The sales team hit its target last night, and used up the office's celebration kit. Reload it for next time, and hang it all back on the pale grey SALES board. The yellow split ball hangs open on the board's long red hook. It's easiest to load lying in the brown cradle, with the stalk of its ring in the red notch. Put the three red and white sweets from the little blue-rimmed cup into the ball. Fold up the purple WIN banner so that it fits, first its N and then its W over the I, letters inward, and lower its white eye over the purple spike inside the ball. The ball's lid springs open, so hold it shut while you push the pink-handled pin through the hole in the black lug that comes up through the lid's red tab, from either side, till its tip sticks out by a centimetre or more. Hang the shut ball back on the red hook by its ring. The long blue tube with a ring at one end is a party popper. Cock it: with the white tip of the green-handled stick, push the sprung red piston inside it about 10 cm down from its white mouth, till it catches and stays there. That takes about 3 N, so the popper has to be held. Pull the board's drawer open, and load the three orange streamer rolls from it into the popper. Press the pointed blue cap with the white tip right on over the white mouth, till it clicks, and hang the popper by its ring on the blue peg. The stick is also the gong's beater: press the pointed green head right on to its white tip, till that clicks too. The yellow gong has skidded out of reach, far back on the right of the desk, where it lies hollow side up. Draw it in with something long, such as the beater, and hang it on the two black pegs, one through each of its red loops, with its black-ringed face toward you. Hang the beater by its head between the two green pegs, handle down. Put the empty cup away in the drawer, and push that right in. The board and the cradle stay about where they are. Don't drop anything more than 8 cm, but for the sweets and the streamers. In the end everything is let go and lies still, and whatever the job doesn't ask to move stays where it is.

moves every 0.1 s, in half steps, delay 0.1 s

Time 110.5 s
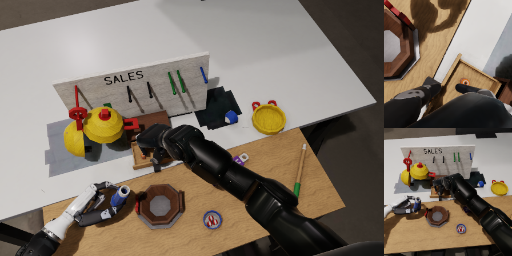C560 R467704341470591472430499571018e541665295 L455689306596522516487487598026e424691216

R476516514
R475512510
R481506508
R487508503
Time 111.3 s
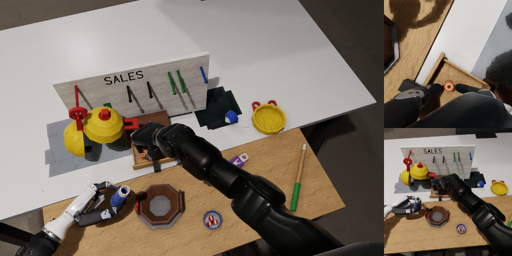C560 R463710345470592473430499571018e532658294 L455689306596522516487487598026e424691216

R496514499
R497506497
hold
hold
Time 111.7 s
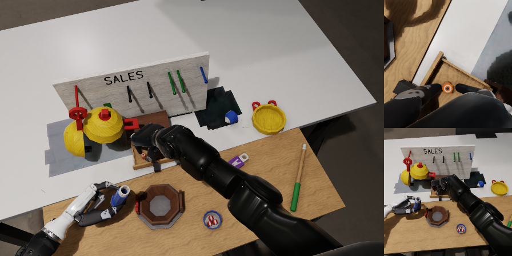C560 R462712345471592473430499571018e531657294 L455689306596522516487487598026e424691216

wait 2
R500502500500500500496
R500504500
R500504500500500500494
R500504500500500500495
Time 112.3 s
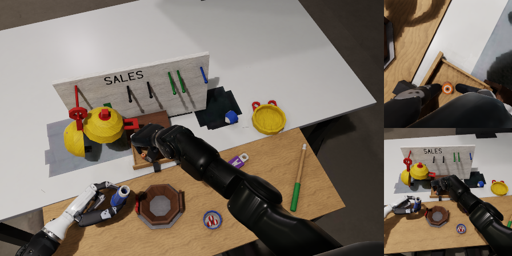C560 R462712345470591472430499571017e530657294 L455689306596522516487487598026e424691216

R501504498500500500495
R500504500
R500504500500500500491
R502504501500500500492
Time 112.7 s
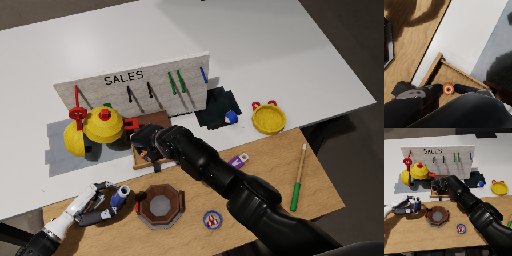C560 R462712345470591473430498571012e530656293 L455689306596522516487487598026e424691216

R501502498500500500492
R500502500
R502502501
hold
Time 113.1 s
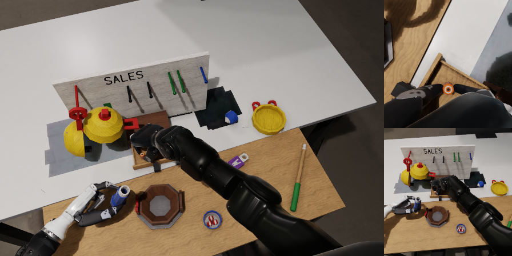C560 R462712345470591473430498571012e530656293 L455689306596522516487487598026e424691216

hold
hold
hold
R511488497
R522474495
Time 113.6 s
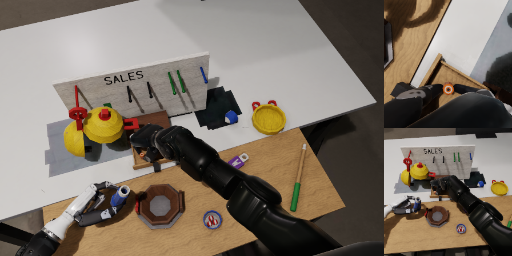C560 R461712344470591472429498571012e531657294 L455689306596522516487487598026e424691216

R537464493
R550460490502500501492
R533440478509488506492
R515424467515480512492
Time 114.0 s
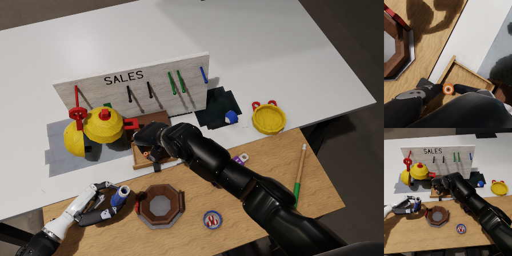C560 R466702341469591472428497569012e541664296 L455689306596522516487487598026e424691216

R502414459519474513492
R501414457519472513492
R499418454517470513492
R499422450517470513492
